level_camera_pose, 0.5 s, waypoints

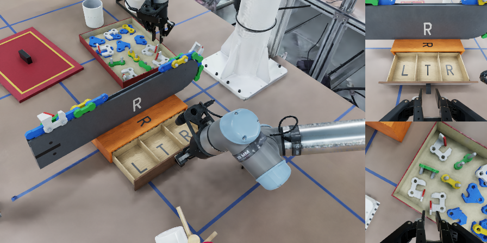R -45 842 1178, 0 100 0, -92 0 39, 29. L 60 819 598, -33 87 37, 75 1 66, 34. Camera 904, 5 75 66, 100 -7 0
R489710544500600500408500539029 L515705399467587537575501566034

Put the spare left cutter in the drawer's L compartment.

R488719544500600501408499539012 L515705399467587537575500566034
